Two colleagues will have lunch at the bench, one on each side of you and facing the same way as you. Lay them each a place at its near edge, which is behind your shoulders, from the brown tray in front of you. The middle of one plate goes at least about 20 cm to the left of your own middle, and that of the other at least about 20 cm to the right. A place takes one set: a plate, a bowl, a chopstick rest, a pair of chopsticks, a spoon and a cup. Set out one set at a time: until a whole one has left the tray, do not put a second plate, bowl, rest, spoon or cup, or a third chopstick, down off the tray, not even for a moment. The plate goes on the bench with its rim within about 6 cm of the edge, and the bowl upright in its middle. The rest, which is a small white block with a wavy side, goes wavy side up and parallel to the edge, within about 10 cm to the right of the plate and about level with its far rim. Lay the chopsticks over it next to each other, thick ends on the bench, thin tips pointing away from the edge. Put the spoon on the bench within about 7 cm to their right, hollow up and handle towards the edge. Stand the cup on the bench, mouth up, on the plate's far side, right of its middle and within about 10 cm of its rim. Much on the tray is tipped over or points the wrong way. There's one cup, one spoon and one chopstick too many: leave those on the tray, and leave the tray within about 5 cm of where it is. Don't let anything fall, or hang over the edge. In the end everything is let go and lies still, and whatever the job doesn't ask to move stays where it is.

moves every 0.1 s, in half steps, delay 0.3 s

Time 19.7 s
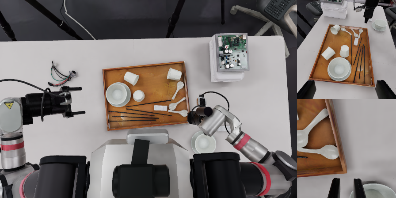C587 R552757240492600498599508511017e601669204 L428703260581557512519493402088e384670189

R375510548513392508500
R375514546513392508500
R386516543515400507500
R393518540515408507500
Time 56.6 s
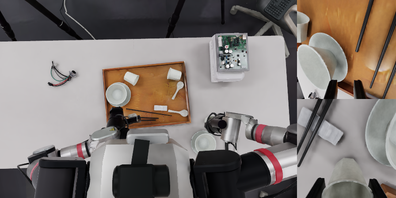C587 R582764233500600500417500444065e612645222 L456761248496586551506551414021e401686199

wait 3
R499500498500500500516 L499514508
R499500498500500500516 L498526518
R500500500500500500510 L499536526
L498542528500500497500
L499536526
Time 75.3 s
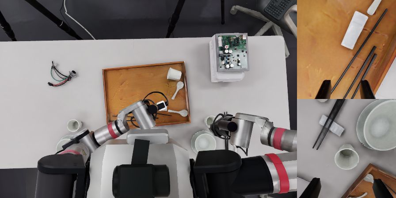C587 R582741232500600500417500444079e614623221 L501759250514599503521500402040e436695216

L521506505501512494500e499486540
L507504500e492488530
L495502506
L497502500
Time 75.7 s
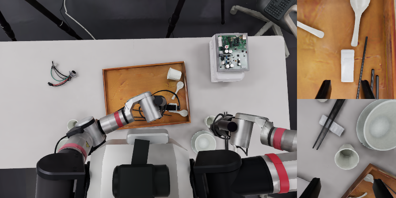C587 R582741232500600500417500444079e614623221 L512762253524597498496499400040e439693226

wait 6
L503516500
L507532500
L512540496500498500500
L514542495e522492516
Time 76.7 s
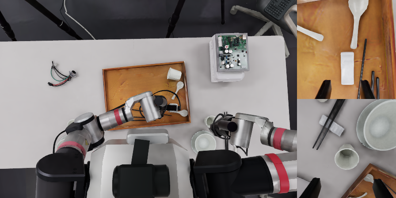C587 R582741232500600500417500444079e614623221 L512763253524597498495500400040e439692230

L511536495e518490522
L508528501
L509516499
L508508497498500501500
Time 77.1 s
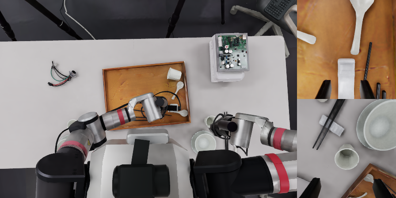C587 R582741232500600500417500444079e614623221 L514771252524597499497499400040e442691230

L504502499e505494514
L506498498e499494513
L501498502502500499477
L503500500502500499477
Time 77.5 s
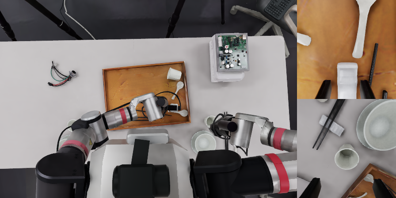C587 R582741232500600500417500444079e614623221 L515775252523597498497499400040e444690232

L503500500500500500488
L502500499499500498491
L502500499499500498491
L500500500500500500490
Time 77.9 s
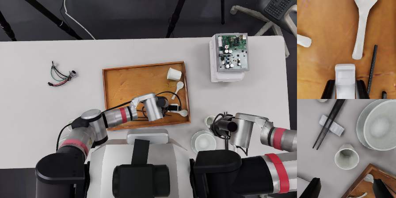C587 R582741232500600500417500444079e614623221 L515774252523597499497499400027e444690233

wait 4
L500490500
L500480500
L498458501
L496440501
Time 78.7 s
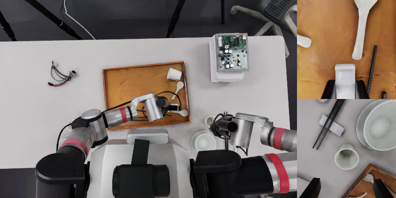C587 R582741232500600500417500444079e614623221 L515774252524597498497499400027e444690233

L474444494e447488526
L448456486e428488520
L406474472
L386482459500498500490
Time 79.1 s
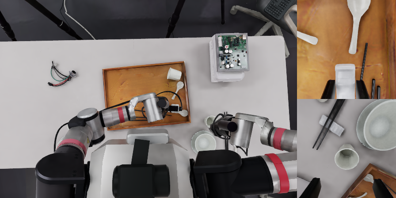C587 R582741232500600500417500444079e614623221 L514765251524597498497499400027e439689234

L369492452
L368492450
L366496451500498500490
L366498451
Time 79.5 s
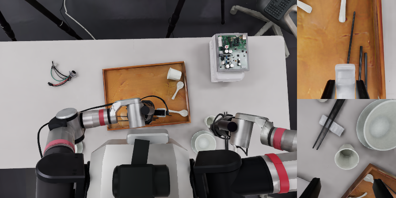C587 R582741232500600500417500444079e614623221 L491759244524597499498499400027e415685232

L365500449500498500490
L365502449
L364506448498498501490
L364510448
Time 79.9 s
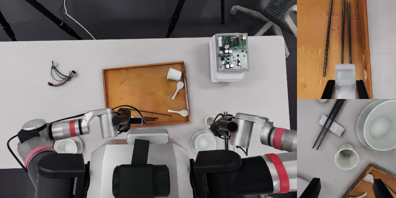C587 R582741232500600500417500444079e614623221 L467759236524597500500500400027e393677223

L368512450498498501490
L369514452
L395522460500498503490
L421528469
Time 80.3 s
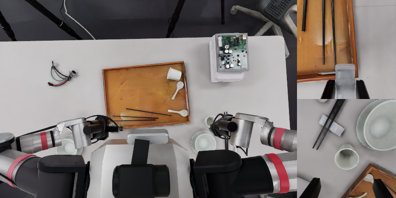C587 R582741232500600500417500444079e614623221 L436761225525597500501500400027e376658212

L460536482
L479544491
L500538497
L503532500
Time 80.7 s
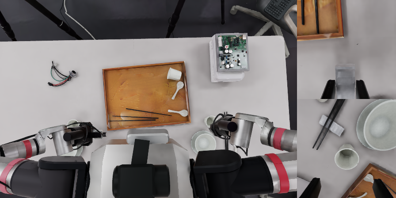C587 R582741232500600500417500444079e614623221 L419766219524597500502500400027e372650209

L504522502
L503514500
L503506500
hold
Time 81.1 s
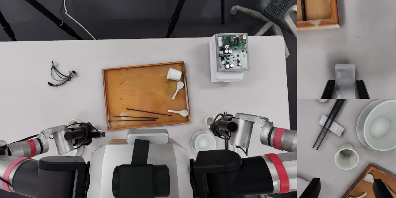C587 R582741232500600500417500444079e614623221 L418773218523597500502500400027e374655208

hold
hold
hold
hold
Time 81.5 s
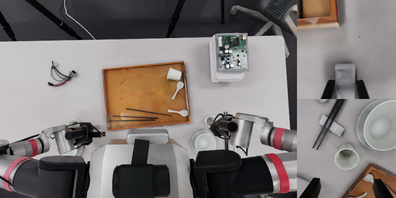C587 R582741232500600500417500444079e614623221 L418775218523597500502500400027e374656209

hold
L500500500500500500517
L500500500500500500517
L500500500500500500511
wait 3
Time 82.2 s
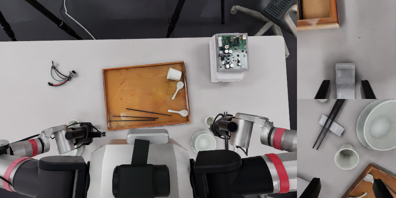C587 R582741232500600500417500444079e614623221 L418775218524597500502500400042e374656209

L500488500
L500478500
L498458501500496500500
L501442502498492501500
L517450507492470503500
L535462514489448505500
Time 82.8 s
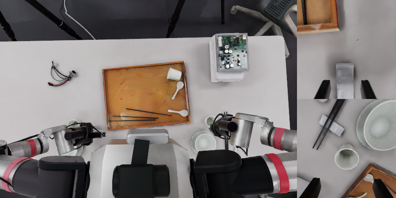C587 R582741232500600500417500444079e614623221 L419771218524597500503499400042e373654208

L558474520485424506500
L577480521480404507500
L586484524480396507493
L586486527482394506493
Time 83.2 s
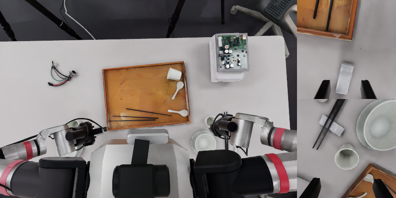C587 R582741232500600500417500444079e614623221 L424762220521598500533493406042e373652205

L586490527485392506494
L585492525486392508500
L588496526487392507500e600590467
L586500527487392507500e613582473
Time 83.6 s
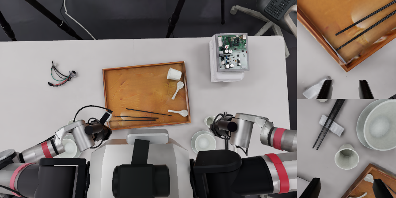C587 R582741232500600500417500444079e614623221 L441759224515599500590486459036e382668198

L583504526490392507500
L584508524491390509500
L584512521491390509500
L585514522493390507500
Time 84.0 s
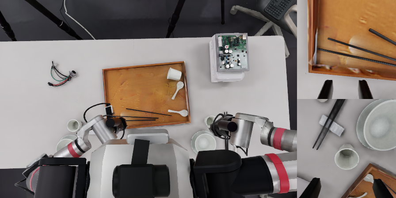C587 R582741232500600500417500444079e614623221 L459758230509600501591492540035e404686190

L572518517495406506500e598514506
L558520512496424505500e567506518
L534530510499454506500
L521540505500476503500
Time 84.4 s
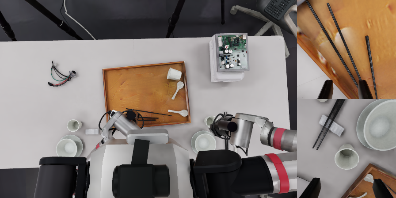C587 R582741232500600500417500444079e614623221 L477761235503600500533499595035e432694186

L504542502500490503500e487506527
L500536500
L493522500
L494510499
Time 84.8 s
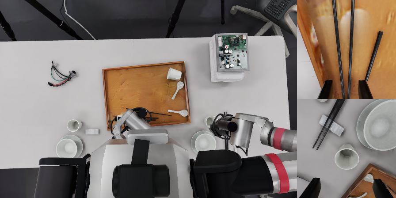C587 R582741232500600500417500444079e614623221 L484768237500600500501500600035e440695189

L496504501e476504522
L496502501e475504520
L493502500
L496502498
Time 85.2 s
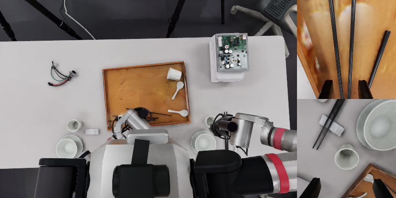C587 R582741232500600500417500444079e614623221 L484771237500600500501500600035e439696192

hold
hold
hold
hold
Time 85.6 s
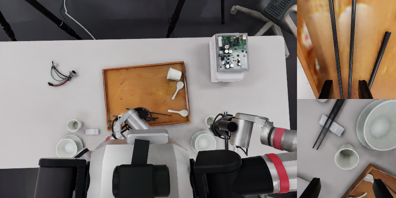C587 R582741232500600500417500444079e614623221 L484772237500600500502500600035e437696194

hold
hold
L499506498
L497510500499498498500
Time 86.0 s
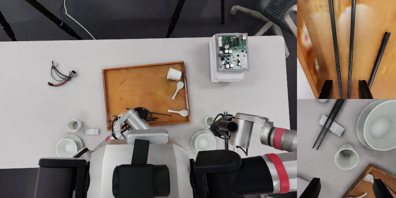C587 R582741232500600500417500444079e614623221 L484772237500600500501500600035e436696195

L498514501e480502524
L498516504e475502533
L498510504
L501506502
hold
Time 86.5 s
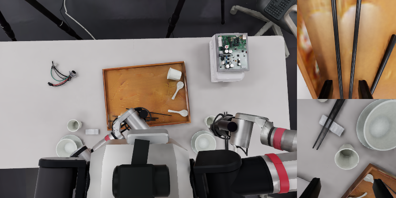C587 R582741232500600500417500444079e614623221 L483774236500600499500501600035e434696197

Le489500515
L502498503502498499466e489500515
L501500504502500499466
L503500500500500500481
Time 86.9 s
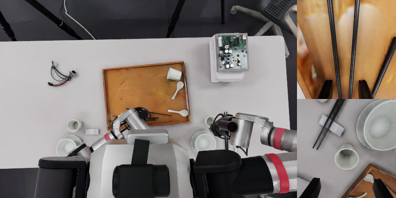C587 R582741232500600500417500444079e614623221 L483775236500600499500501600035e433696199

L501498502500500500492
L501498502500500500492
L501500502500500500492
hold
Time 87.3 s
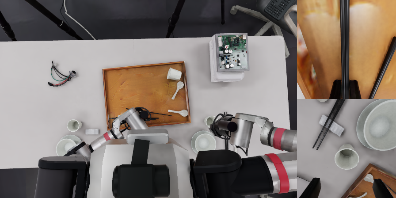C587 R582741232500600500417500444079e614623221 L483775237500600499500501600009e432696201

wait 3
L500490500
L500480500
L498458497
L492444496500502500492e467496516
L471448487502518499492e440492519
L446456480503536500492
